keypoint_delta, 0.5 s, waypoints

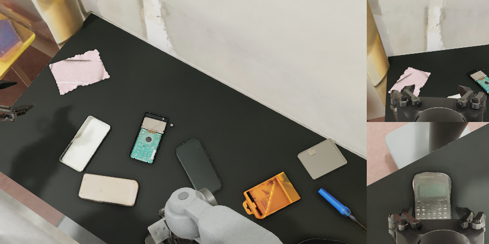R -29 1087 100, -12 99 -7, -52 -1 85, 89. L -414 893 436, 61 59 53, 68 -4 -73, 89. Camera 1117, 0 93 37, 100 0 0

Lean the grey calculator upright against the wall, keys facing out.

R499526498501500499503502500
